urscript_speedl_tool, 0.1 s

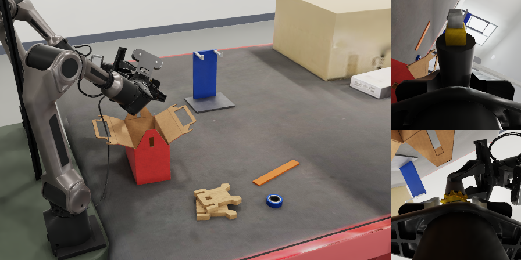R -159 469 1192, -10 22 97, -92 -38 -1, 54. L -169 490 1254, 93 7 -36, 20 -92 34, 38. Camera 692, 0 47 88, 100 0 0

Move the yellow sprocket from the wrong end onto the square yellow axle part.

speedl(in_tool([0.000, 0.000, 0.000, 0.00, 0.00, 0.00]), a=5) # right
rq_move(126) # right
speedl(in_tool([0.000, 0.000, 0.000, 0.00, 0.00, 0.00]), a=5) # left
rq_move(182) # left
